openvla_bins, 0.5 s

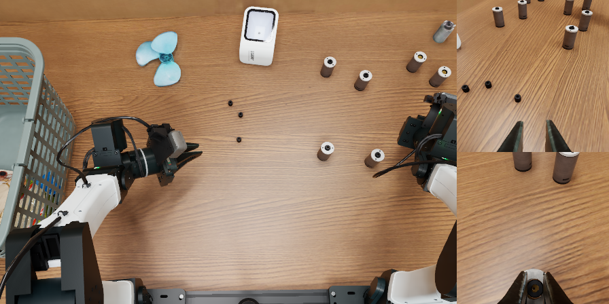R 438 -68 883, 26 -45 86, 95 29 -13, 11. L -71 -3 827, 87 -22 44, 38 86 -34, 13. Camera 902, -4 -33 -94

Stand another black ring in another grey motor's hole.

128 128 128 129 128 129 12 128 128 128 128 128 128 35
